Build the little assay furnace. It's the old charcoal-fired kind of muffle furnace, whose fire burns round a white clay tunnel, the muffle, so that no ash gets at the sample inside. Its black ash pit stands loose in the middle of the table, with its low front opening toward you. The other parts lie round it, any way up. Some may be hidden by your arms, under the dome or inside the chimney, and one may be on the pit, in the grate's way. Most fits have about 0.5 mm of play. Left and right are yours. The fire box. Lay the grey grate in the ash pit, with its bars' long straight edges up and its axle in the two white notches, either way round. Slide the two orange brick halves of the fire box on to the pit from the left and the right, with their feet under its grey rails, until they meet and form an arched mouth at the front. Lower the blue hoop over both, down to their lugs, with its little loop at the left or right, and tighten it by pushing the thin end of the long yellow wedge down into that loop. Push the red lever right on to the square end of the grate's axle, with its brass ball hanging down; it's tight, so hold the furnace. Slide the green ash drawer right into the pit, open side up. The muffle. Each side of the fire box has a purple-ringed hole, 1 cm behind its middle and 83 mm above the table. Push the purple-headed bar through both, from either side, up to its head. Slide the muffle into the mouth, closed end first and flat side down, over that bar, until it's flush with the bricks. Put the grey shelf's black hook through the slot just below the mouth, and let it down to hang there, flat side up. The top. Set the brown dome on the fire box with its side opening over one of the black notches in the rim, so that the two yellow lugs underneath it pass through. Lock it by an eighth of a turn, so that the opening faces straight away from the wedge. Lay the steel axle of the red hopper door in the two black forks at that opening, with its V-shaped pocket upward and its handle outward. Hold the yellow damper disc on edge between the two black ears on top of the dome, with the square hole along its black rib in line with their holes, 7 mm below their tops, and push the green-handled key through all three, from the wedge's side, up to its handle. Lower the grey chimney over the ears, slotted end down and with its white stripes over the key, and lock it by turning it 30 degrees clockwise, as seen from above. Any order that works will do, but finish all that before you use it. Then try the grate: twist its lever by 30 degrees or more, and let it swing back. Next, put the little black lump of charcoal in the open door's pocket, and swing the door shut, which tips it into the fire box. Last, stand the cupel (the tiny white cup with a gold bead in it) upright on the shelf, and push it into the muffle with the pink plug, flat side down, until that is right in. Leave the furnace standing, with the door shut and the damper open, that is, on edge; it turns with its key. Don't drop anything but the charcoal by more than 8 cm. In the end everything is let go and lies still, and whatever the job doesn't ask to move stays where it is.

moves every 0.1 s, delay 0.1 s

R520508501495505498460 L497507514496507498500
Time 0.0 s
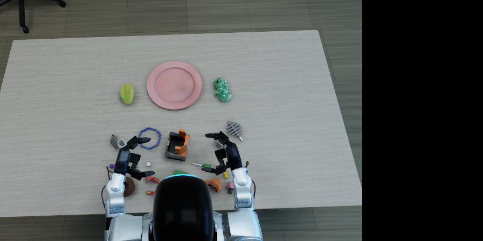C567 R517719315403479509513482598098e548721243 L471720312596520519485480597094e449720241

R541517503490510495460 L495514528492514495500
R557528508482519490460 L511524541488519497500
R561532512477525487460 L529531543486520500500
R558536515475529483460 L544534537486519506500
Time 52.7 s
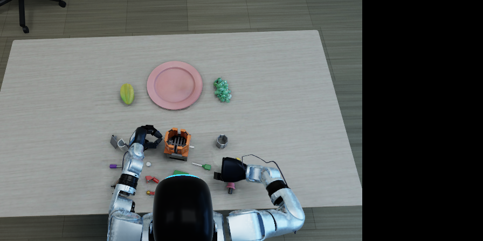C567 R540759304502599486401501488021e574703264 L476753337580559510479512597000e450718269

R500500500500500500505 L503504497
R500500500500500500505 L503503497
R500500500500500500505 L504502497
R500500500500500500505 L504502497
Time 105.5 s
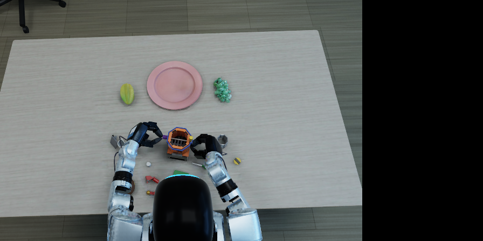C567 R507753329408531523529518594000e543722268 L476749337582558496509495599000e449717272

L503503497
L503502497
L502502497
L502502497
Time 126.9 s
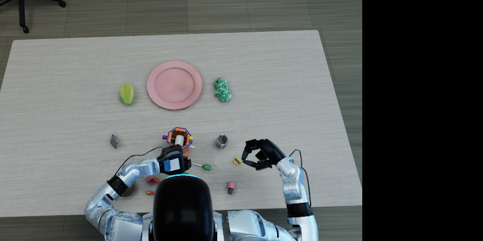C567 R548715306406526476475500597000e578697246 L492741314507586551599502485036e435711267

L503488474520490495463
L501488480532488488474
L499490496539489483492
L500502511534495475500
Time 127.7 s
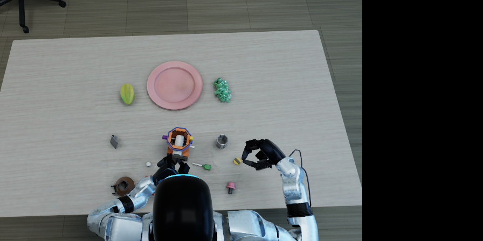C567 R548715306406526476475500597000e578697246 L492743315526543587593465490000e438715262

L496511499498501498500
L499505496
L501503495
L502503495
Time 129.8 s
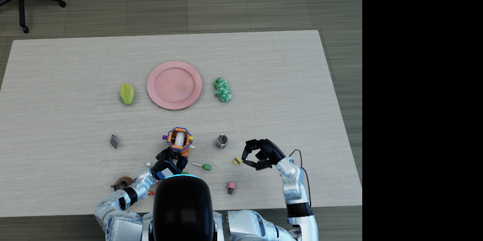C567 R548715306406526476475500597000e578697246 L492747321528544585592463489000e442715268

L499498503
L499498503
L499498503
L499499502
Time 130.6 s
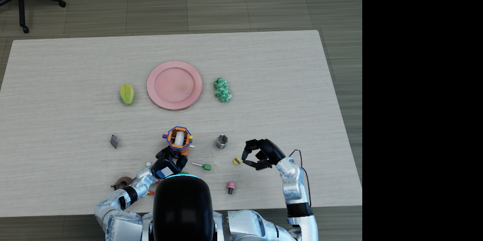C567 R548715306406526476475500597000e578697246 L492746322527544585592463490000e442715268

L499499492
L497499484
L499500484
L502502488
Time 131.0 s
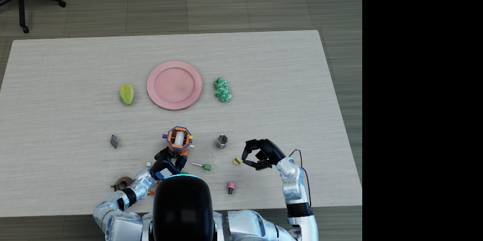C567 R548715306406526476475500597000e578697246 L491745319526543586592462491000e441715267

L503503493
L502504494
L501504494
L501504494
L501504495
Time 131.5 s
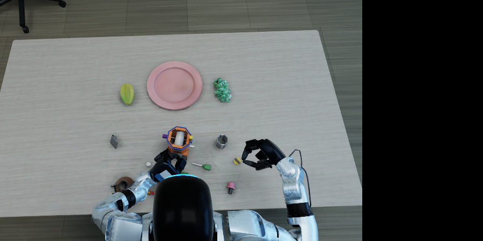C567 R548715306406526476475500597000e578697246 L491746318527543586592462491000e441715267

L501502497
L501502498
L500501499
hold
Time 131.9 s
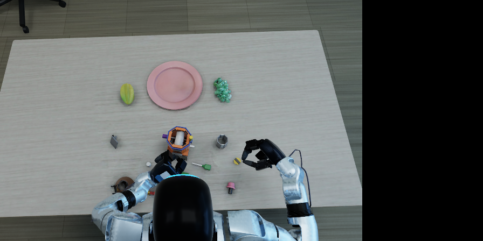C567 R548715306406526476475500597000e578697246 L491746318527544586592462490000e440715266

hold
hold
hold
R501511512497507499500 L491478497495498496500
R502521525495514499500 L482457494491496494500
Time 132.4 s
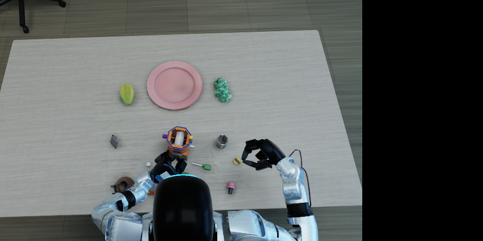C567 R548716307406525477477500597000e578698248 L490745317527545585592463490000e437713266

R485537531492520498500 L475451500479493485500
R469548529490522498500 L478457506470490477500
R454553524489521498500 L478476513464488474500
R449553521489520497500 L479488516462487474500
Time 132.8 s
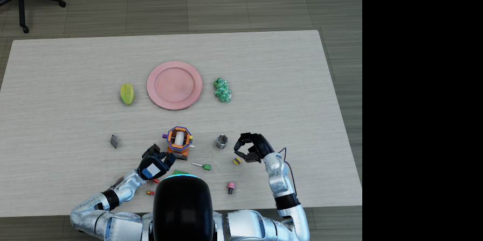C567 R539728319403524500502507600000e573706255 L480732318529563572584447514000e427704264

R446553518490518496500 L481499519462487474500
R445552517490516496500 L481503522463486474500
R449547515492512495500 L482509524463486475500
R452542513494509495500 L482512524463486475500
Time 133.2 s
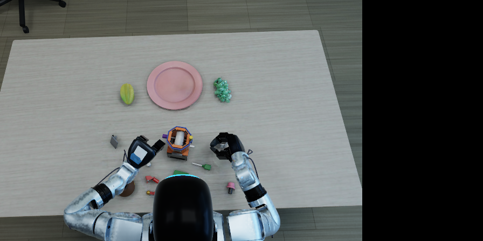C567 R520744326405525519524518596000e559717263 L474734324541580544561440552000e426701266

R463530508497505495500 L485514524462486475500
R472520504499502497500 L485516525463486475500
R484508502 L488517525463485475500
R488500502502497499500 L489519525463485475500
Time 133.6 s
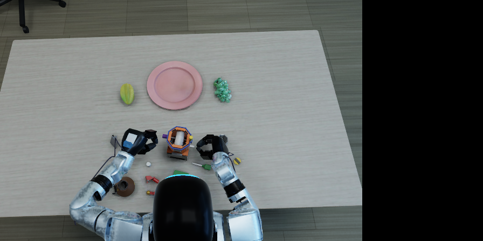C567 R512753328408530524531521593000e549721267 L471741331560579514536458583000e430703271

R491496501502497499500 L494519524464485476500
R491496501502497500500 L498519523466486477500
R492496501502497500500 L505513516475489483500
R492496501502497500500 L509508510484492489500
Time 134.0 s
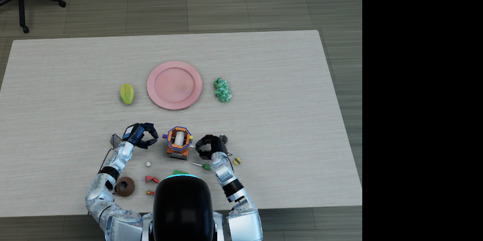C567 R512753329408530524531520593000e548721267 L472749337579562494516489598000e437707277

R493497500 L506502506493495495500
R495498500 L503498506498497497500
R497498500 L499495506
R498498500 L499495505
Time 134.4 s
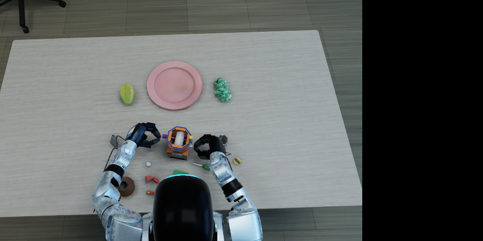C567 R510753329407530523529519594000e548721268 L473751337581558493512496599000e440708278

L500494505
L500494505
L500495504
L500497503
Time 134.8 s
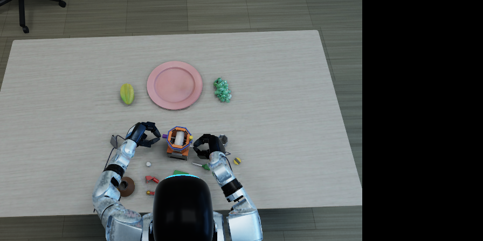C567 R510752329407530522529519594000e547721268 L474750338582558494511495599000e440708279

L499499502
L499500501
hold
hold
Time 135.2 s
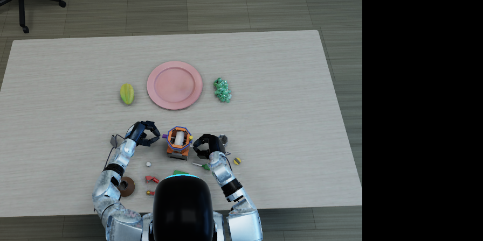C567 R510752329407530522529519594000e547721268 L473750338582558494511495599000e441708279

hold
R495502501 L505499499
R490503502 L509499498
R491503503 L509500498
R494503502 L505503497
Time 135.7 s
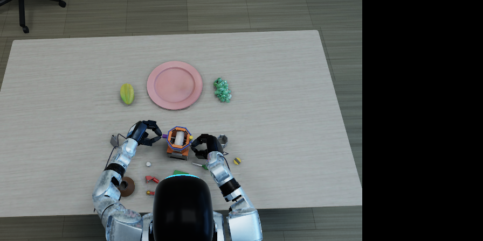C567 R507753329407529522528520594000e546721268 L476749339582557495511493599000e441708279

R497502502 L503504497
R497501502 L504504496
R498500502 L503504496
R498499501 L502504496
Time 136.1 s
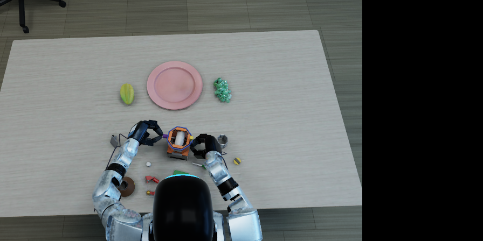C567 R507753329407530522529519594000e545721269 L476749339582557496510493599000e441708279

R498499501 L502503496
R498499501 L502503496
R498499501 L502503496
L502503497
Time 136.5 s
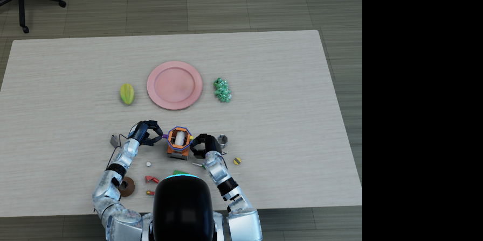C567 R507753329407531523529519594000e545721269 L476749339582557496509493599000e440708279

L502503497
L502502498
L502502498
L502502498
L502502498
L502502498
L502501498
L501501499
L501501499
L501501498
L501501499
L502501499
R507491480503497500540 L488487490503500498525
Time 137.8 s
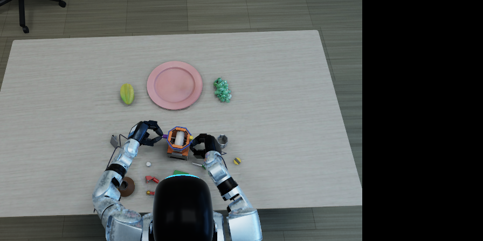C567 R506754329408531523529519594000e546721266 L476749339582558496509493599000e438708276

R515483460506495500540 L473472482506500495525
R513478443515485498540 L469455468514498490522
R511479441522478495540 L470441468522494486514
R498482449526469494540 L480437460527495483510
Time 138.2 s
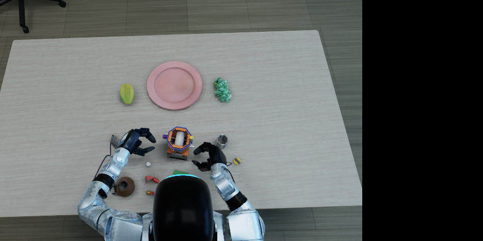C567 R511749313405530513515506599033e555720256 L467742324585553499510486599015e429704265

R490485457526465494539 L484435459529496482508
R487493466522463491530 L486438459529495482507
R488500468518463487521 L487442459529495483506
R489507473514463483514 L490454469524496487505
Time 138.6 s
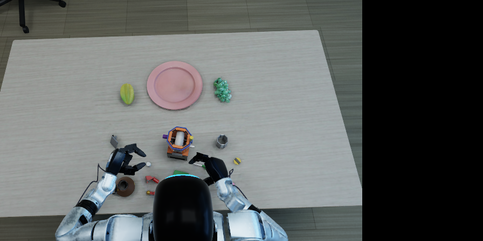C567 R506743301409538481471477593062e565714252 L463726307594532515500459591018e422698249

R490510476513463481510 L492465478519497491505
R490514481510464479508 L494479491512498496505
R491517483509465477507 L494488498506498499505
R491522488507466474506 L495494503503498501505
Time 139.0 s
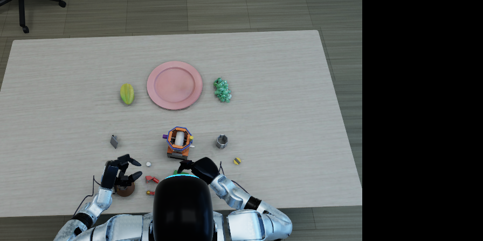C567 R500745295435560453428474565066e566712262 L462718300596522519495446584018e422696243

R491525491506467473505 L494496503501497501505e500499496
R491533500504471474505 L494497504501497501505e501500496
R493540507503475476505 L494498504501497501505
R499537510501486483505 L496499503501498501505
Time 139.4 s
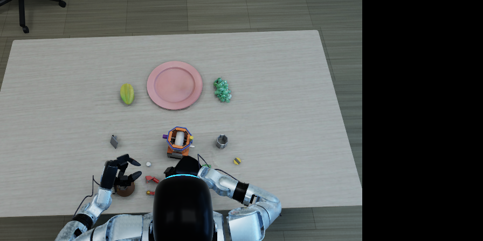C567 R493753294476577442405492529067e560713274 L462717300596522520495445583019e422696242

R505530510499494489505 L497499502500498501505
R508518507499501494505 L498500501500499501505
R505508506500503498505 L499500501500500500505
R504503504500503499505
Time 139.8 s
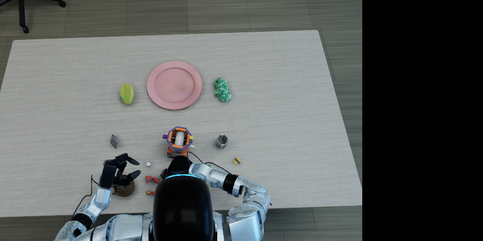C567 R493760295488579440402501521067e554714279 L461717301595523521494445583019e422695242

R505502505500504499505
R505502505500504499505
R504501505500504500505
R503501504500503500505
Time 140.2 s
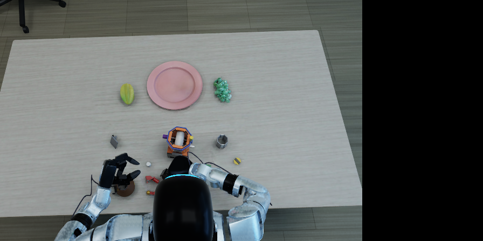C567 R493760296488579440402502522067e554714279 L461717301595522521494445583019e422696242

R502501503500502500505
R502501502500502500505
R502501501500501500505
R501500501500501500505
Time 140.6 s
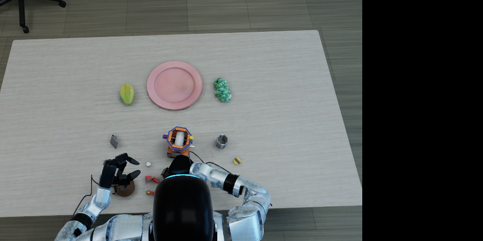C567 R494760296486579440403501524067e554714279 L461717301595522521494445583019e422696242

R500500500500500500505
R500500500500500500505
R500500500500500500505
R500500500500500500505
R498507494500499500505
R497514488500499500505
R497517486500499499505
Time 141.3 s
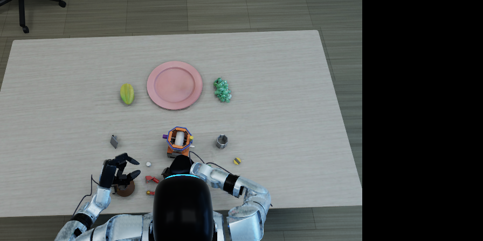C567 R494762295486579441403501525067e554714278 L461717301595522521494445583019e422696242

R497515487500499499505
R499509493500499499460
R500505496500499499460
R500502497500499500460
